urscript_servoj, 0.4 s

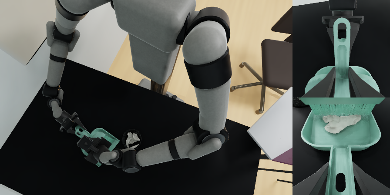R joints -8 41 -29 -70 7 -26 -61, 436 -145 34, 5 84 -54, 100 -7 0, 30. L joints -22 32 -53 -88 11 -1 -46, 443 -61 121, -4 -86 -51, -100 6 -1, 18. Torso joints 709. Base. Camera 362 185 868, -28 -19 -94, -55 84 0
servoj([-0.1381, 0.7144, -0.5125, -1.2279, 0.1289, -0.4523, -1.0641]) # right
rq_move(169) # right
servoj([-0.3919, 0.5599, -0.9183, -1.5344, 0.1854, -0.0260, -0.8053]) # left
rq_move(204) # left
set_torso([0.709])
set_base([0.000, 0.000, 0.0000])

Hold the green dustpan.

servoj([-0.1376, 0.7144, -0.5125, -1.2279, 0.1289, -0.4523, -1.0653]) # right
rq_move(255) # right
servoj([-0.4076, 0.6470, -0.9131, -1.5982, 0.2443, -0.0272, -0.8086]) # left
rq_move(255) # left
set_base([0.000, 0.000, -0.0012])
